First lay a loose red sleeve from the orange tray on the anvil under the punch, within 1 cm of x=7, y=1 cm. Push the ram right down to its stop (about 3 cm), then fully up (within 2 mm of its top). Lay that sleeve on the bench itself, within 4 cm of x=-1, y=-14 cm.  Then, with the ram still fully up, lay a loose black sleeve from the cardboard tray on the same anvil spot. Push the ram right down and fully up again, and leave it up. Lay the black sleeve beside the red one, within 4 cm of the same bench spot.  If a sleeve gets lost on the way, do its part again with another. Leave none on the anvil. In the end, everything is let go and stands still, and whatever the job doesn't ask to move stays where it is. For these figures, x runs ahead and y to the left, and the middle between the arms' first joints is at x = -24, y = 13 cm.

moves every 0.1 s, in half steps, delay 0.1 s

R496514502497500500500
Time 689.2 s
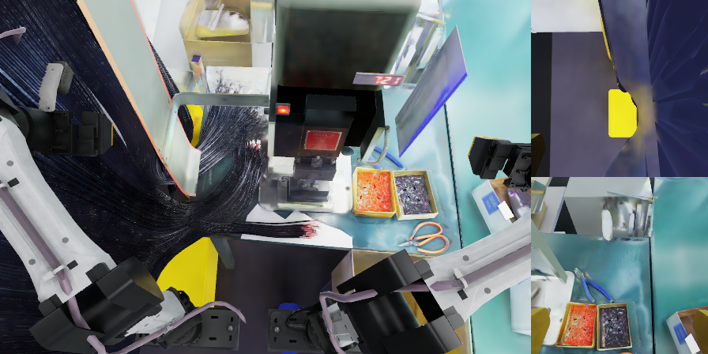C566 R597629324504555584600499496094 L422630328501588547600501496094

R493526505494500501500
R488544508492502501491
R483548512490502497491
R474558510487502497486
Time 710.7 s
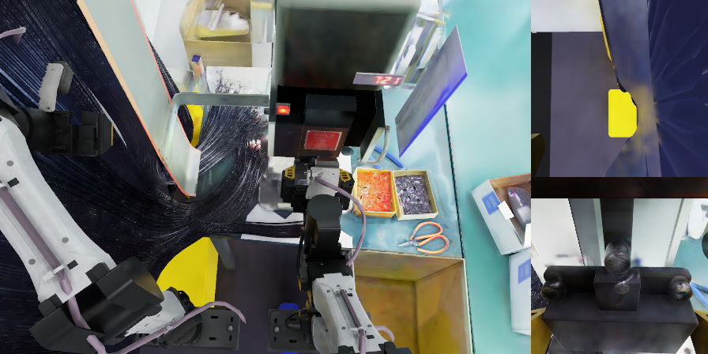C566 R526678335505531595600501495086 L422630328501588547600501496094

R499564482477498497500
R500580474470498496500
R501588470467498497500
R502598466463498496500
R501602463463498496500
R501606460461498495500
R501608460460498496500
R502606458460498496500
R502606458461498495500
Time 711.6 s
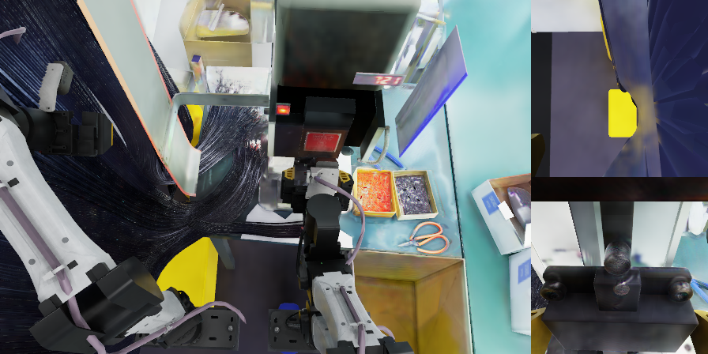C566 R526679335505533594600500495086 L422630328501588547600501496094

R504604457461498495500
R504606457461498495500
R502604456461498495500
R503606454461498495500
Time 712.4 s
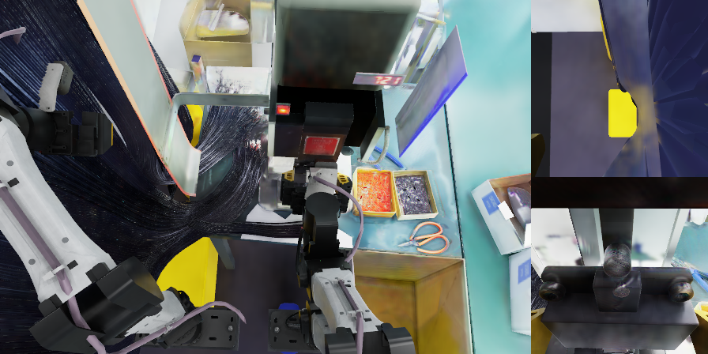C566 R526683335505537593600500494086 L422630328501588547600501496094

R502618443454498494500
R503622438452496493500
R504626434451496494500
R503630428449496493500
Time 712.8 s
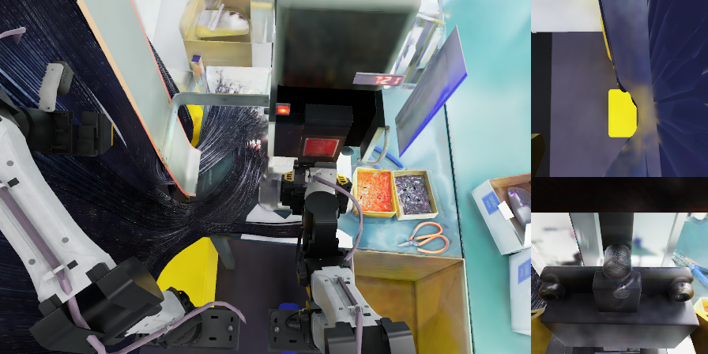C566 R526685335505539592600500494086 L422630328501588547600501496094

R504632424448496492500
R506630425449496493500
R506628425449496493500
R504628424449496493500
R506628425449496493500
R506628425449496493500
R506628425449496493500
R506628425449496493500
R504628424449496493500
R504628424449496493500
R506628425449496493500
R506628425449496493500
R504628424449496493500
R504628424449496493500
R500500500500500500500
hold
R500510497
R499518494493498499500
R497498500500498500500
R498476506507498501500
R498458509514500501500
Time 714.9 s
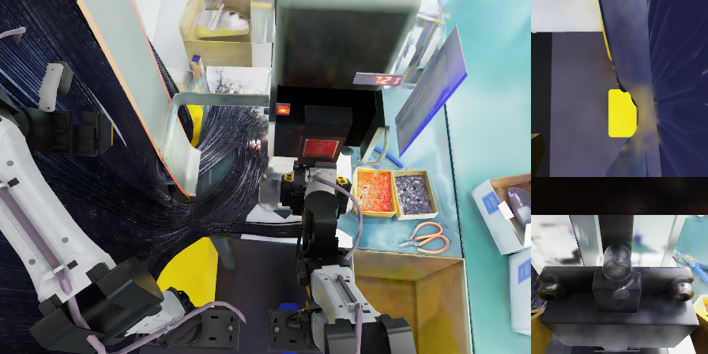C566 R526685335505540591600500494086 L422630328501588547600501496094

R497442513522500502500
R498432516526500503500
R499422517530500501500
R500416516532500502500
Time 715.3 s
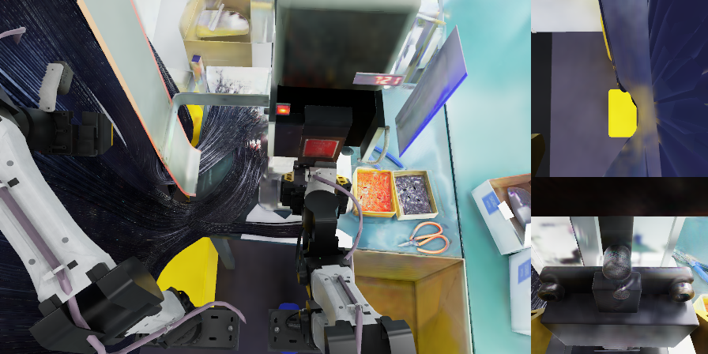C566 R526685335505540591600500494086 L422630328501588547600501496094

R500412516534500502500
R500408516534500502500
R499408514534500502500
R499406514536500503500
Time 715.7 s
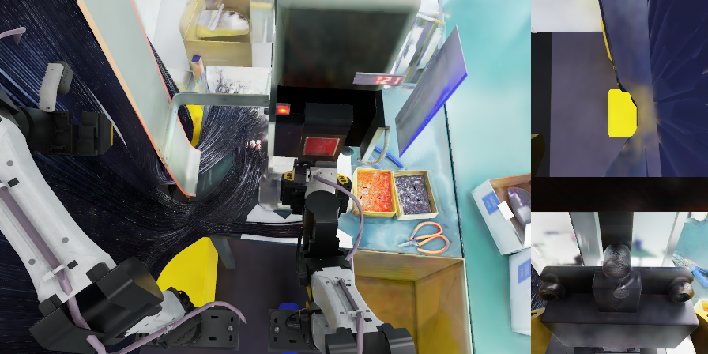C566 R526683335505538592600501494086 L422630328501588547600501496094

R500406513536500503500
R500404513536500503500
R500402513537500501500
R500396513539500503500
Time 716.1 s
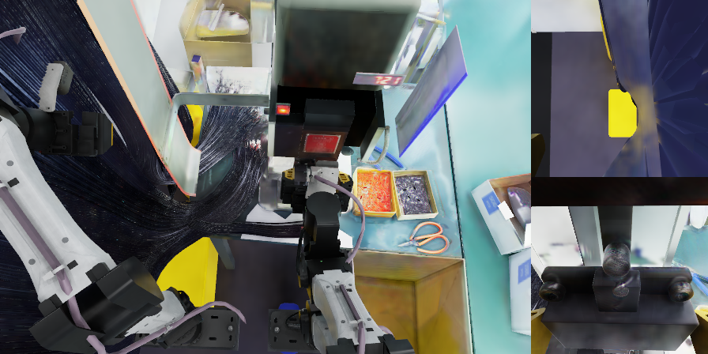C566 R526680335505535594600501494086 L422630328501588547600501496094

R498392512542500502500
R498386512543500504500
R498380512544500502500
R498414509532498502500
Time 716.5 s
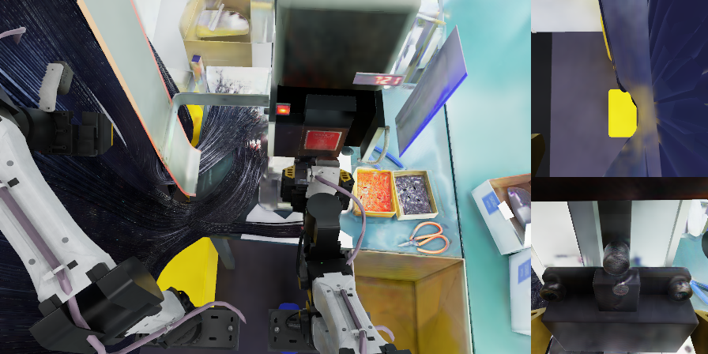C566 R526678335505532595600501494086 L422630328501588547600501496094

R500500500500500500500
R500500500500500500500
R500484503
R500484503
R500484503
R500484503
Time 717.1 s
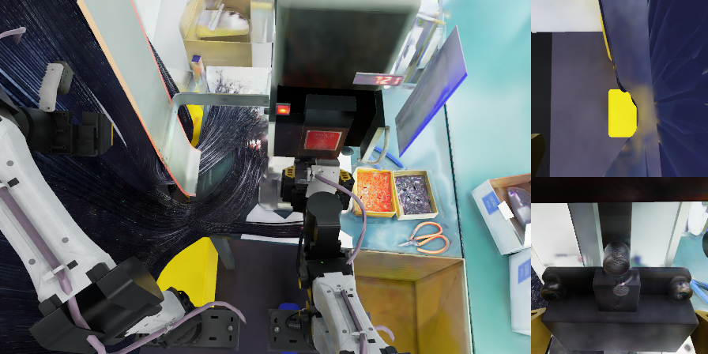C566 R526678335505533594600501494086 L422630328501588547600501496094

R500484503
R502484501505498497514
R504484501505496494508
R501488496501496496506
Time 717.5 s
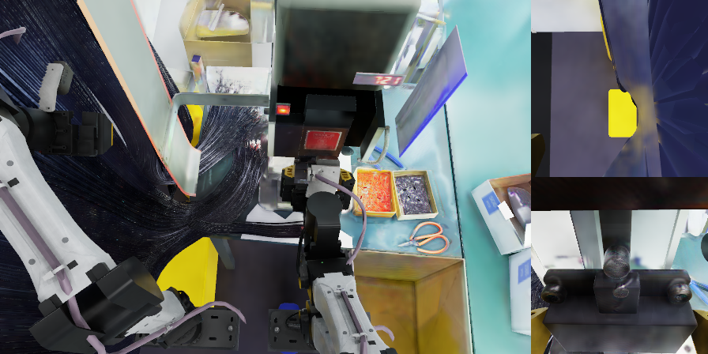C566 R526676335505531595600501494091 L422630328501588547600501496094

R498506486494498498500
R491516475490494497500
R488516467488492498500
R486528460487480497480
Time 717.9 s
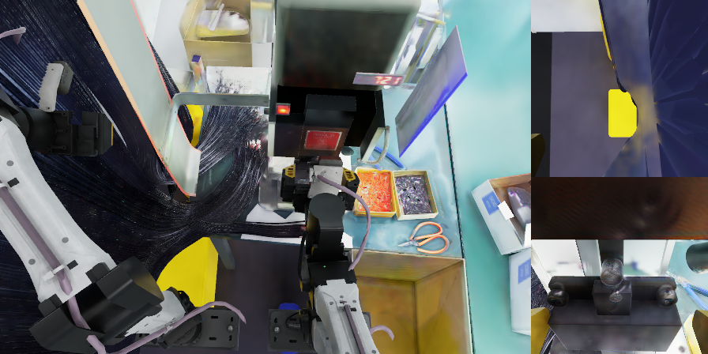C566 R526674333505532595600501494093 L422630328501588547600501496094

R481536457485468496480
R475550457482456496474
R468564457480446497483
R466568465484438498480
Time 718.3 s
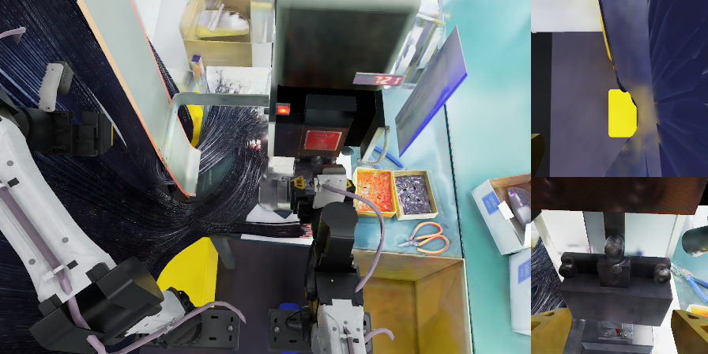C566 R527674328496535593600500504061 L422630328501588547600501496094

R466572473487432500487
R466576475495428503482
R466576473501428506487
R465570467510434510484
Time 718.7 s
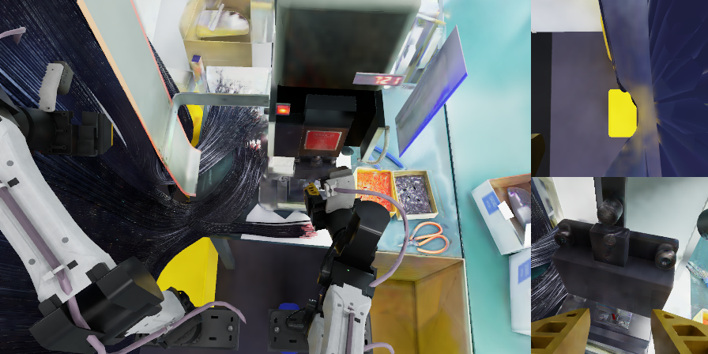C566 R529680328476538589597499526036 L422630328501588547600501496094

R466562465518440516490
R467554464517450524489
R467552461512460530493
R471542466510472529494
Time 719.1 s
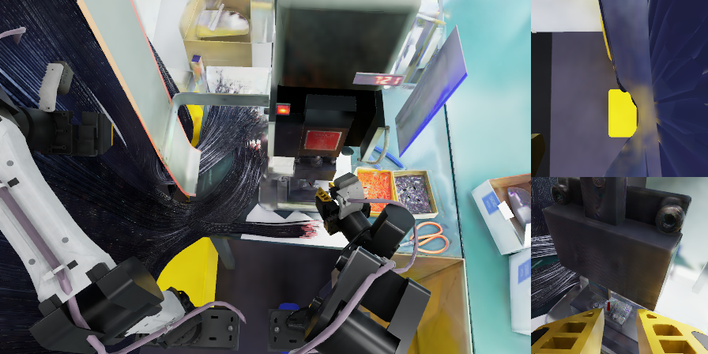C566 R531688329456527586589499546019 L422630328501588547600501496094

R474538472503482528500
R471536479493490525500
R473532486487496520500
R475528490483500515500
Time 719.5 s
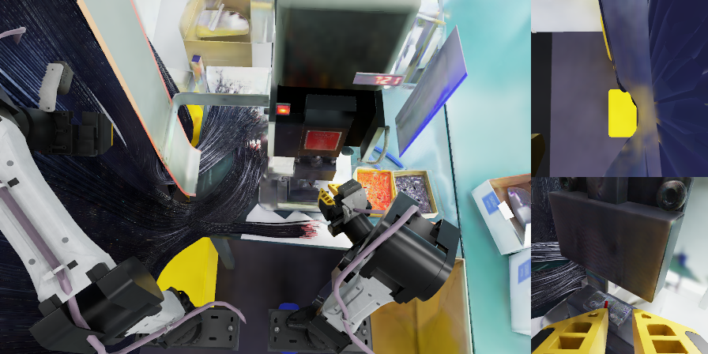C566 R532690330450517585586497551015 L422630328501588547600501496094

R478526495484502510500
R482522493487502507500
R481520492488500506500
R477518494491498505500
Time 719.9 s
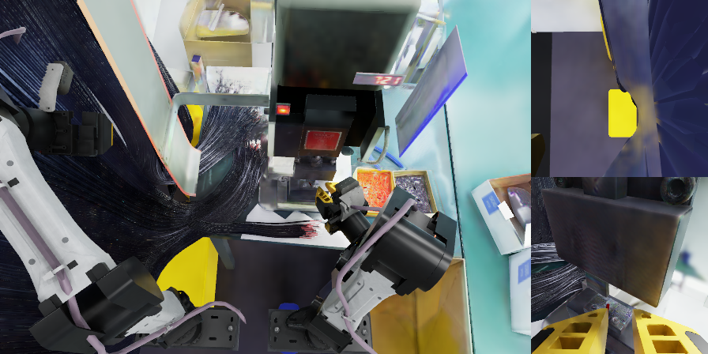C566 R531691331450518585586499551015 L422630328501588547600501496094

R474516494492496504500
R478516493491498505500
R483520489489498507500
R484518488489498507500
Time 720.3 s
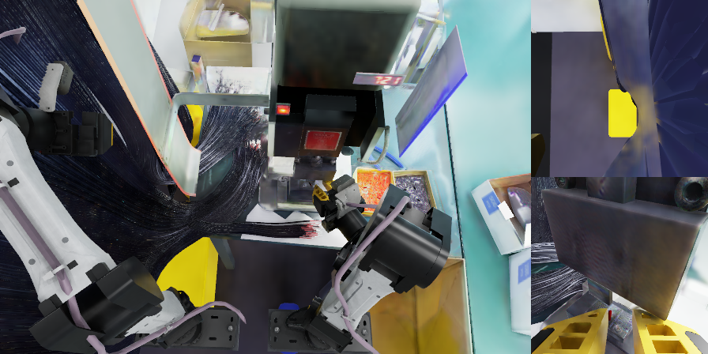C566 R529691332450518585586497551015 L422630328501588547600501496094

R486518486489498507500
R486516486491498508500
R486516486492498507500
R486516486492498507500
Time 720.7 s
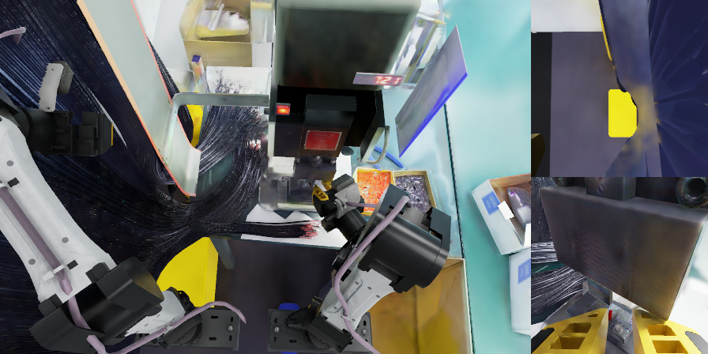C566 R529692332450519585586498551015 L422630328501588547600501496094

R488514486492498507500
R492508488495498503500
R495504493
R497502495
